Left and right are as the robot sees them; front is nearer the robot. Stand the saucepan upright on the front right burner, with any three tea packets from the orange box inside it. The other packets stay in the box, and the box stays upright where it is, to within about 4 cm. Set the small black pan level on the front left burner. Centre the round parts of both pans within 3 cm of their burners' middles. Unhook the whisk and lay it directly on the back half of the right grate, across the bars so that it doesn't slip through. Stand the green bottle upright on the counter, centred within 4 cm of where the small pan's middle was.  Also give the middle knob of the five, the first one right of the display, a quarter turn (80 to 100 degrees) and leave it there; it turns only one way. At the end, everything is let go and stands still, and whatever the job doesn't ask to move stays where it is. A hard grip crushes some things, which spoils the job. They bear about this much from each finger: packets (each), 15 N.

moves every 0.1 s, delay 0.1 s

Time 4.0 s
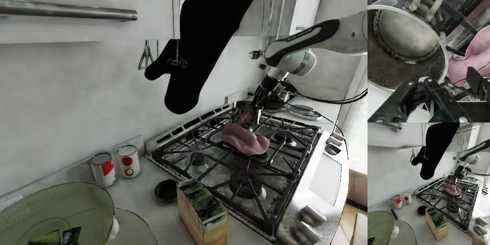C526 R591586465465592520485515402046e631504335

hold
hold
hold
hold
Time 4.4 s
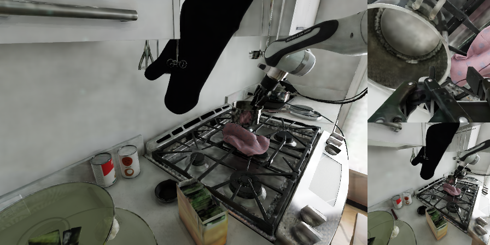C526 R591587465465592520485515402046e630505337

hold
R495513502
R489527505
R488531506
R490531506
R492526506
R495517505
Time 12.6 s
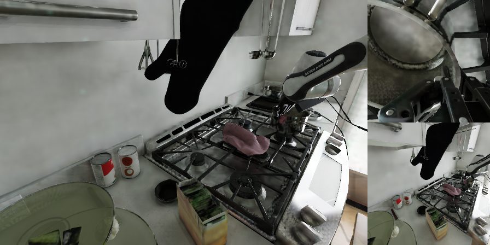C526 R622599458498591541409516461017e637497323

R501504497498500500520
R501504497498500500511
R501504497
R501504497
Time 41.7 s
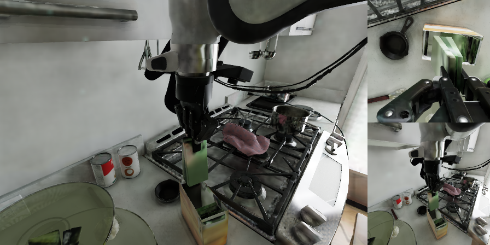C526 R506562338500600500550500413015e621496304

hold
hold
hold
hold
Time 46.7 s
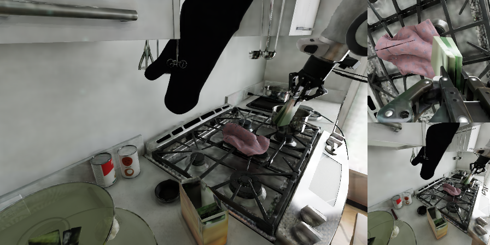C526 R603559405485594530541533415015e672495281

R523505533505500501500
R523503536506499501500
R526502541506500501500
R522502535505500500500
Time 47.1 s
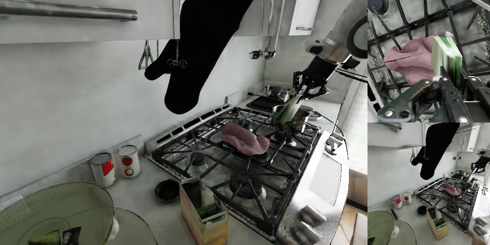C526 R612560415482592534539538416015e672495283

R522502536505500500500
R522501538505500500500
R525501542506500501500
R519502535504499501500
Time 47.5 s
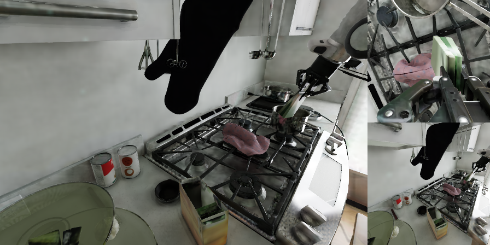C526 R619560423482591537538541417015e671494286

R518502535504499501500
R517501537504499502500
R519501541505499503500
R514501535504500502500
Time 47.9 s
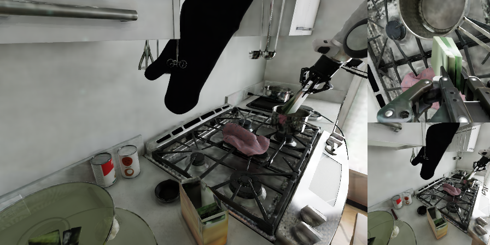C526 R629560433482589541538545419015e669493291

R516501536504500502500
R516501538504500502500
R520501542505499502500
R516501536504500501500
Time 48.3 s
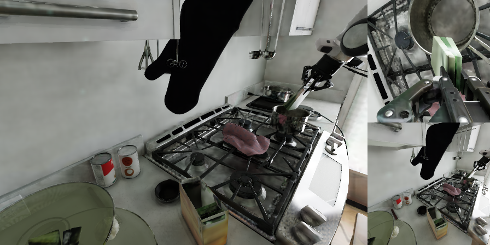C526 R636559442480588544536548420015e667493296

R516508536504500501500
R516514537504500501500
R518519538504500501500
R514530530504500500500
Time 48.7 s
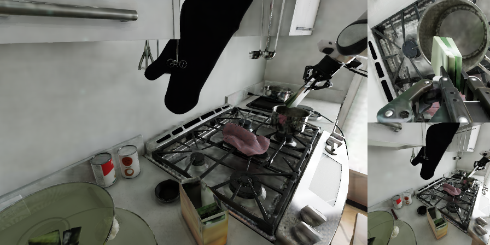C526 R642562451477586546535551421015e664492303

R507539521503500499500
R501546513
R498539507
R499540504
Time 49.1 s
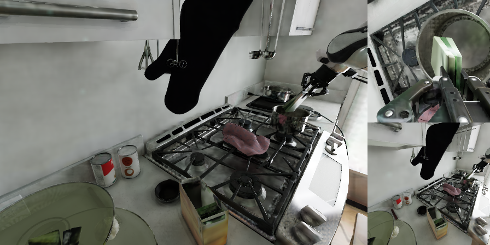C526 R644573456477585547535552422015e658492309

R499538502
R500537501
R501534501
R501527501
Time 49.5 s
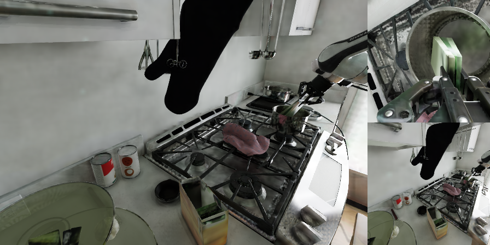C526 R644581456477585547535552422015e653493313

R502523501
R502519500
R503517500
R503515499
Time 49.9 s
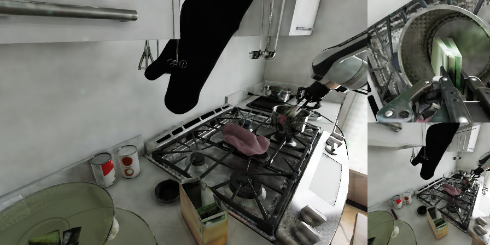C526 R643587456477585547535552422015e647493316

R503515499
R503515499
R503515499
R504513498
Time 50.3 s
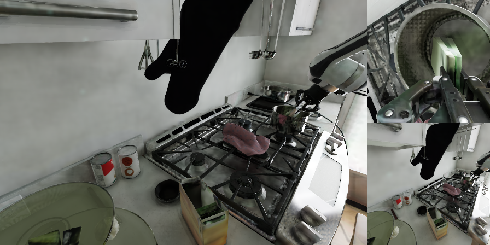C526 R643590457476585547535553422015e644494318

R505510498
R505507498
R504505498
R504504498
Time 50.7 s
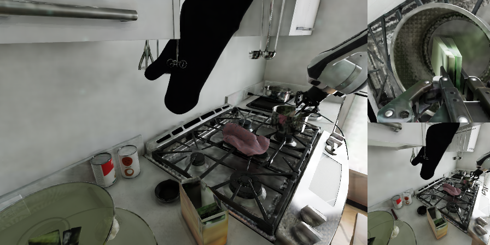C526 R643591457477585547535552422015e642494318

R504504498
R503504497
R501503498
R499501498
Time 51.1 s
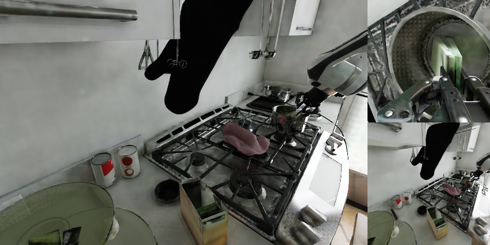C526 R645592456479585548535552422015e642494318

R498500499
R498500499
R498499499
hold
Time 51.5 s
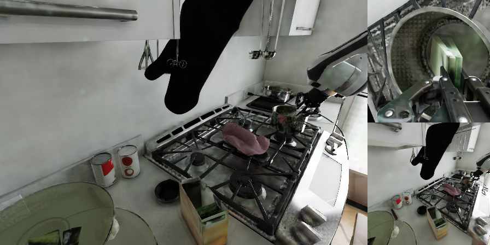C526 R644593456479585548535553423015e642494318

hold
hold
hold
R500499499500500500518
R500499499500500500518
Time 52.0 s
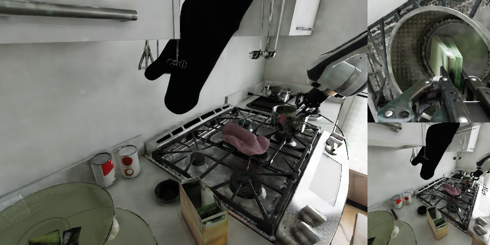C526 R644593456478585548535553423017e642494318

R500499500500500500515
R500500500500500500506
hold
hold
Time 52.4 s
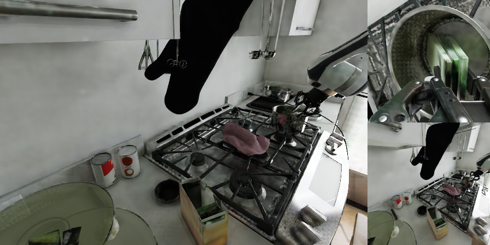C526 R644592456478585548535553423034e643494318

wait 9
R504487493
R505484491
R506471483
R502474483500500505500
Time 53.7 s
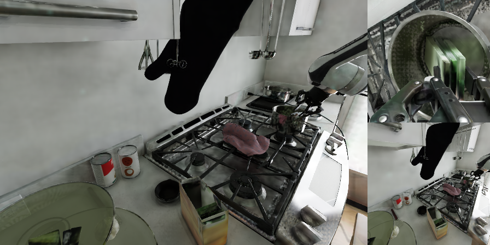C526 R646590455482586548538551423034e647494316

R490470472499505506500
R478467462498509505500
R466476459497512503500
R460486461496514503500
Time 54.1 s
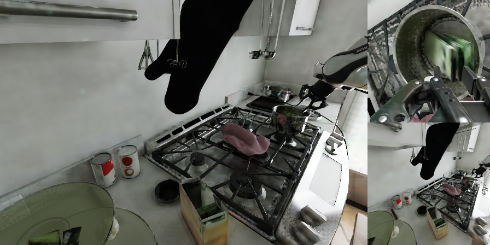C526 R643582449483586548534551421034e660492307

R461499464494515502500
R475508473493512501500
R477511475493513499500
R478512475492514499500
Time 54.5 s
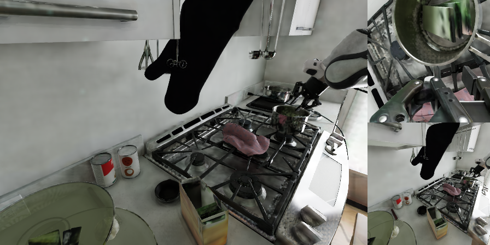C526 R629578441486586549524551417034e661492299

R473512472492516498500
R480510477493513499500
R480510476493514498500
R480510475493515498500
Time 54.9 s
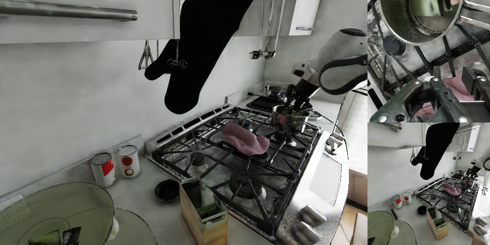C526 R617579435492588546514547413034e658491297

R475511473492517498500
R482510478493514498500
R481509479494514498500
R481509480494515497500
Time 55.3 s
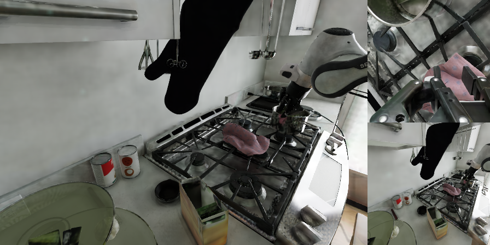C526 R607581428496590543504543410034e656491296

R476508478493517497500
R482507483494514497500
R480506485494514497500
R477508485494515497500
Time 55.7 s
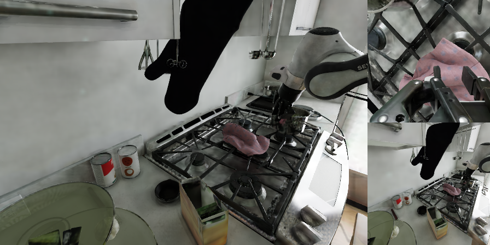C526 R598581421501592539495539408034e654491295

R471509483494516497500
R476509488495514497500
R474510487495513498500
R473511486496514498500
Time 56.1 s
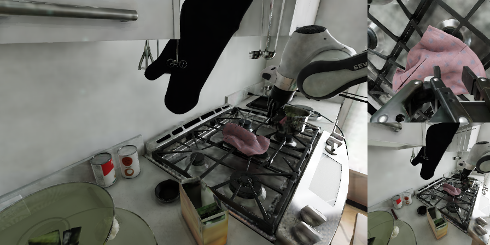C526 R589581415504593537486537408034e652490295

R468511483496515499500
R474511487496513498500
R473511486496512499500
R471511486497513500500
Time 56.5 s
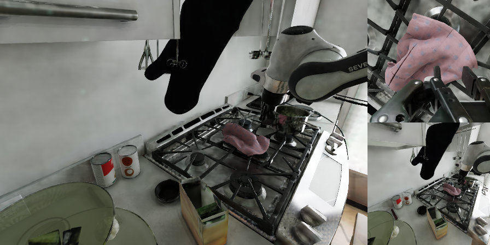C526 R579582409506593536477536410034e649490296

R467511482497514500500
R474510486497511500500
R472511485497511500500
R470511484498512501500
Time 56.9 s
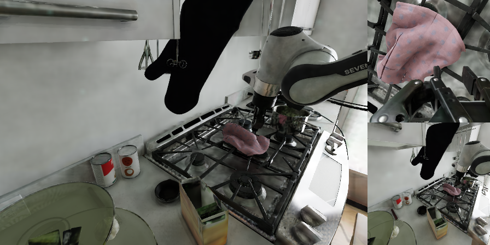C526 R570583404505593536468536412034e646491297

R466511480499513502500
R473511484498511501500
R472511484500510501500
R471511484501510502500
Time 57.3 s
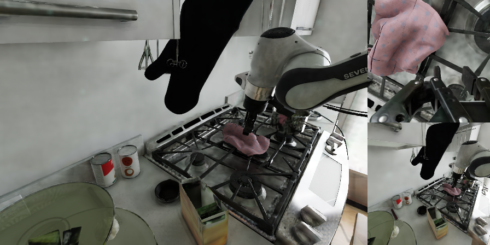C526 R559583397503593537460535415034e644491297

R466511482502511503500
R472511487501509503500
R470512487502509504500
R468512487504509505500
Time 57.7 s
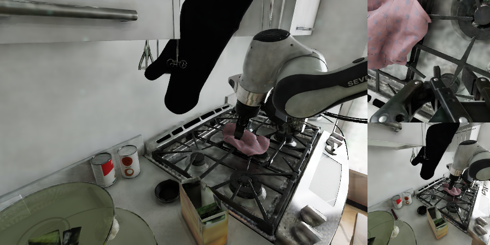C526 R549584390501592540453535419034e642491297

R463513484505509506500
R470513487503507504500
R470513485504507504500
R468513486505508505500
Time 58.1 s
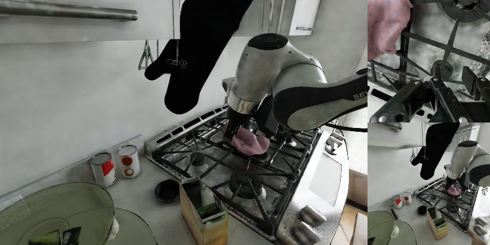C526 R540584385497589545447537424034e640491297

R463513483506509507500
R470513487504508505500
R469514487502507504500
R466515489502507503500
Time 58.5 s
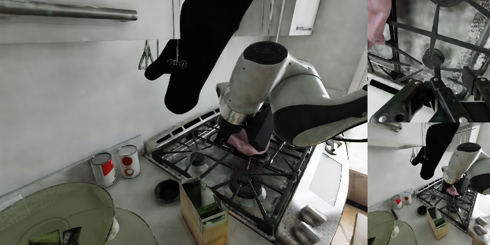C526 R531585378493585551441538429034e638491297

R461516487502508503500
R457520486500508500500
R456524486497508496500
R459524490496508494500
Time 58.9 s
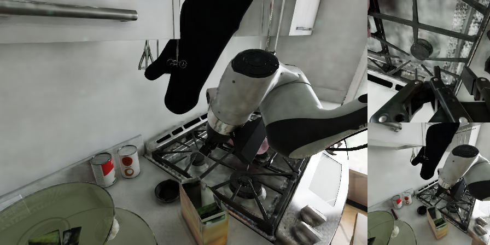C526 R520586371491584554438537431034e632492300

R458526493494508491500
R457529494492508489500
R462528495491508489500
R460532493489508488500
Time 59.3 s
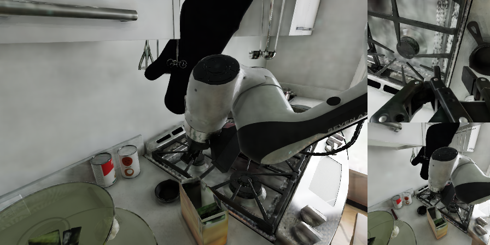C526 R508590367497586552438539432034e621496306

R460534491487508486500
R464532491488506487500
R462534489486505486500
R461536488485505486500
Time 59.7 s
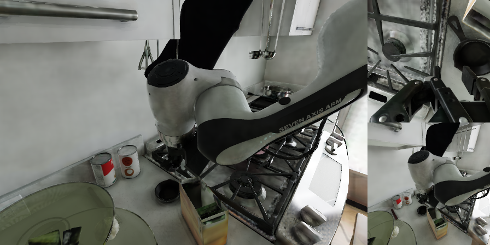C526 R497595364507589544438539431034e606506313

R466534489486505487500
R468538489486504489491
R472539488486503490491
R476539489486503491494
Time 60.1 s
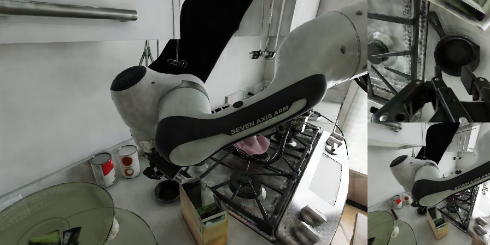C526 R488600361514592536440537429028e595515316

R483533491489503493500
R487531492490502494500
R491528492490502495500
R494526492490502495500
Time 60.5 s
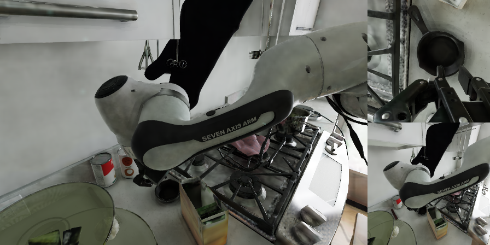C526 R481606358517594530441534426025e587524318

R497525493491502495500
R498524493492502495500
R499524493493502495500
R500524493493502495500
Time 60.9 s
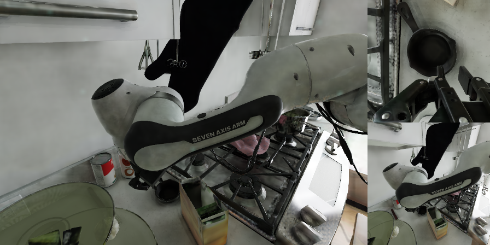C526 R478609357517595525442530425025e584529319

R500524493493502495500
R502522494493502495500
R504520495494502495500
R505518496495502495500
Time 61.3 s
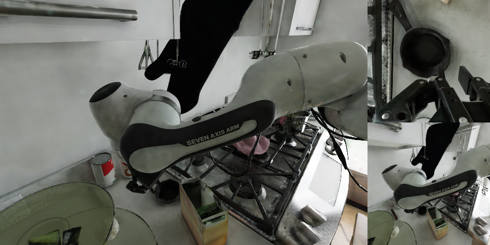C526 R477611356517596523442528424025e583531319

R506516496495502495500
R507516496495502495500
R507516496495502495500
R505514498496502496500
